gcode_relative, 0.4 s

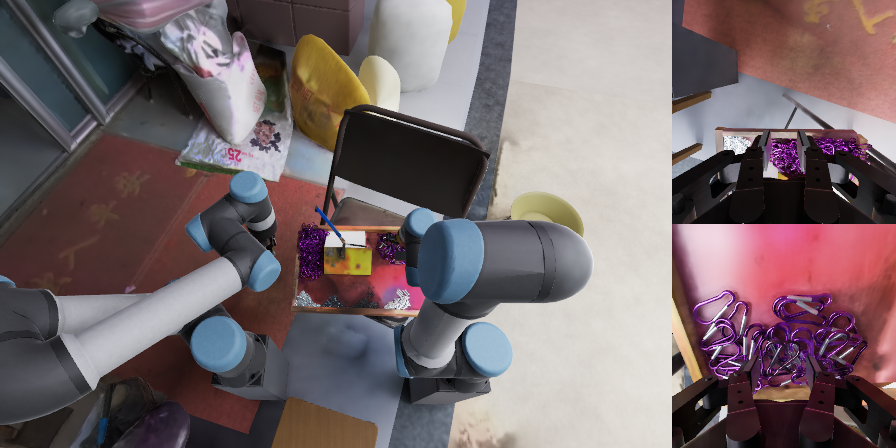R 366 -177 41, 29 -1 -96, 3 100 0, 45. L 281 229 172, 0 0 -100, 100 2 0, 26. Camera -176 13 1062, 52 3 -86, 2 -100 -2

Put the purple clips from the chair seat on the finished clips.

T1 G91 G1 X-0.3 Y-0.1 Z-0.4 A0.0 B0.0 C0.0 S54.1
